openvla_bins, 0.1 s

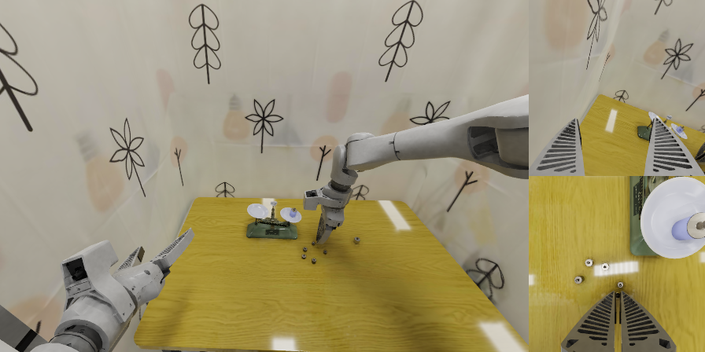R 201 231 772, -10 84 54, 5 -54 84, 7. L -233 157 502, 0 -22 98, 94 -34 -8, 119. Base. Camera 643, 0 -84 -54

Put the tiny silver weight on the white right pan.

122 119 119 129 122 128 8 128 128 128 128 128 128 253 128 128 128
